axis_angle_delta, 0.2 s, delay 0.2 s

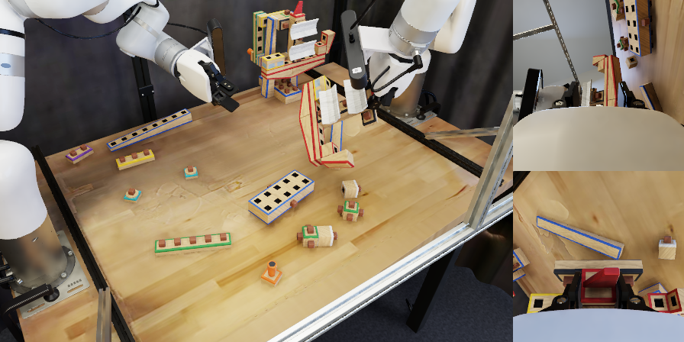R -154 -187 227, 39 -10 -92, -76 52 -38, 31. L 76 33 189, -94 -26 -23, 28 -20 -94, 49. Camera -679 499 700, 63 -45 -64, -58 -82 0

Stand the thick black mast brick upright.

right position: -2.4 -4.4 1.4; rotation: -0.74 0.67 -0.05 22.5; gripper: 0.0
left position: 0.0 0.0 0.0; gripper: 4.9
